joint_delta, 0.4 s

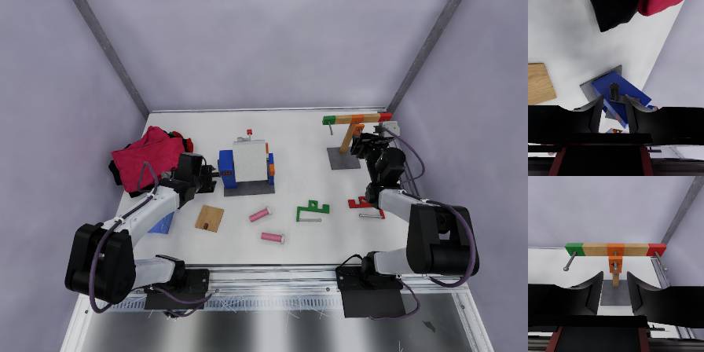R joints -4 82 30 52 -5 0, 424 -316 208, 100 3 2, 3 -100 1, 45. L joints -15 76 41 -17 -12 -104, 338 210 108, 65 3 -76, 76 4 65, 42. Camera -114 14 860, 51 1 -86, -1 -100 -2

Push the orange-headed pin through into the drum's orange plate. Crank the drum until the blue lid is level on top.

R503524524495505501499 L503520500530500502499
